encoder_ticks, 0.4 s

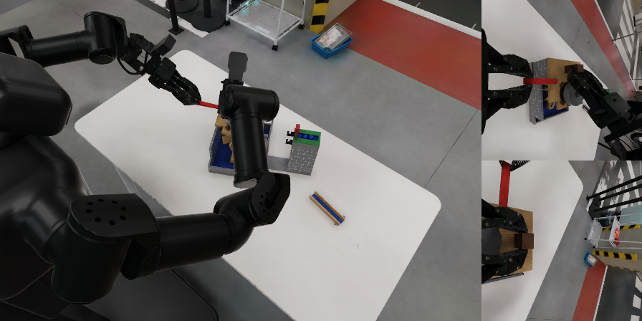R joints -57 -18 49 -85 -73 59 -33, 617 24 170, 62 34 -71, 49 -87 0, 30. L joints -49 57 -51 -104 44 41 -35, 520 138 167, 32 -67 -67, -90 -44 1, 13. Camera 17 -490 976, 42 37 -83, 65 -76 -1
1397,1847,2603,1084,1219,2725,1669,30,1486,2695,1471,860,2551,2515,1649,13

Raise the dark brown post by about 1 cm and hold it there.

1395,1845,2608,1084,1215,2721,1668,26,1461,2616,1462,943,2526,2522,1674,0
